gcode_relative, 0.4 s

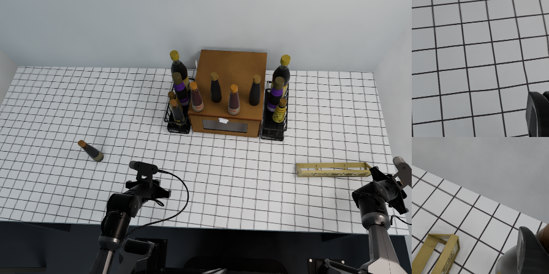R 266 -481 171, 35 -67 -66, -89 -45 -1, 25. L 214 273 179, 52 -8 -85, -15 -99 0, 0. Camera -6 2 1029, 42 13 -90, 11 -99 -10

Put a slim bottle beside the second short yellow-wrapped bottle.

T1 G91 G1 X28.3 Y42.4 Z25.6 A0.1 B0.2 C8.5 S0.0
